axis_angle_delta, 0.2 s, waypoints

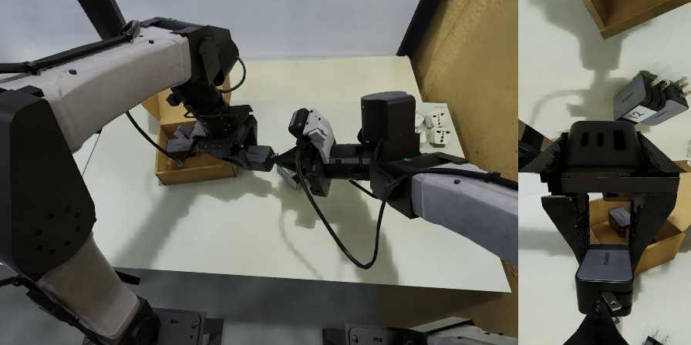R 291 -1 138, 21 89 -40, 97 -25 -6, 0. L 312 63 111, -14 -40 -91, 95 -30 -1, 40. Camera 38 -1 567, 47 8 -88, 7 -100 -5

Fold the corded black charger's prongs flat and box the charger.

right position: 1.9 -0.4 0.0; rotation: -0.40 -0.38 -0.84 7.0
left position: 0.0 0.0 0.0; gripper: 2.8
